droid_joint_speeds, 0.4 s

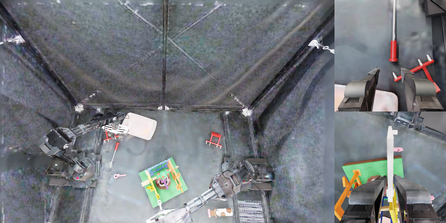R joints 30 36 -47 -6 101 -80, -226 -8 199, 9 3 -100, -31 95 0, 8. L joints 53 0 36 -7 63 -25, 189 283 62, -22 1 -98, 17 98 -3, 40. Camera -197 -1 1249, 44 -2 -90, 2 -100 3

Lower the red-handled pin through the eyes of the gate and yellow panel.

[-0.01, 0.05, 0.00, 0.00, 0.00, 0.03, 1.00, 0.00, 0.00, 0.01, 0.00, 0.00, -0.01, 0.38]
